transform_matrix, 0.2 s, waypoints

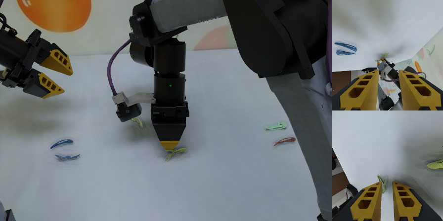R 250 4 16, -52 5 -85, 85 -4 -52, 17. L 352 202 97, -5 -73 -68, 92 -30 25, 35. Camera -113 36 530, 65 -5 -76, -7 -100 0
right matrix: 0.066 0.854 -0.516 0.250 0.998 -0.045 0.055 0.004 0.024 -0.519 -0.855 0.016; gripper: 0.017
left matrix: 0.388 0.920 -0.055 0.352 0.617 -0.303 -0.727 0.202 -0.685 0.248 -0.685 0.097; gripper: 0.035

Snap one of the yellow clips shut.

right matrix: 0.082 0.830 -0.551 0.246 0.997 -0.072 0.039 -0.001 -0.008 -0.553 -0.833 0.020; gripper: 0.018
left matrix: 0.388 0.920 -0.055 0.352 0.617 -0.303 -0.727 0.201 -0.685 0.248 -0.685 0.097; gripper: 0.036
